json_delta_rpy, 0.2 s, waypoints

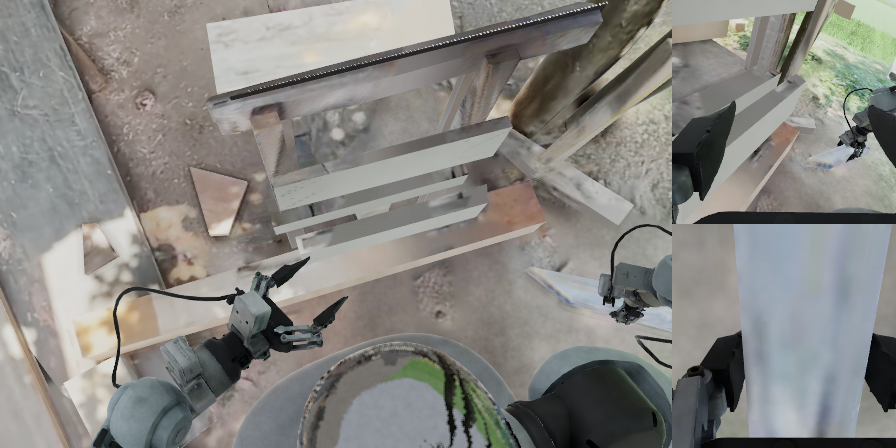R 69 -598 55, 0 1 -100, 82 -57 0, 59. L 263 -13 555, 32 -92 -22, -88 -37 30, 82. Camera 122 25 1492, 22 -8 -97, -36 -93 0

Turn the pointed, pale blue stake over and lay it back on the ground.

{"right": {"position": {"x": 12.6, "y": -6.0, "z": 54.7}, "rotation": {"roll": -2.1, "pitch": -5.7, "yaw": 10.1}, "grip": 0.20}, "left": {"position": {"x": -3.8, "y": -32.0, "z": -0.3}, "rotation": {"roll": 1.8, "pitch": 3.4, "yaw": -4.0}}}
